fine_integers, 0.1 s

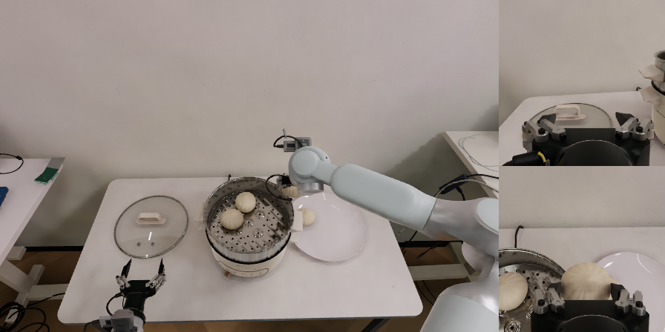R 614 -182 262, 50 -2 -87, -3 -100 0, 70. L 413 272 165, 97 7 -24, 5 -100 -6, 90. Camera 13 -37 1001, 68 0 -73, -1 -100 0
61362,-18189,26244,30282,-452,8036,7044,41252,27223,16525,-24094,-59,-18816,8980

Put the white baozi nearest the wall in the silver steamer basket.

60146,-15490,26665,30399,305,8168,5016,41252,27223,16526,-24094,-59,-18816,8980
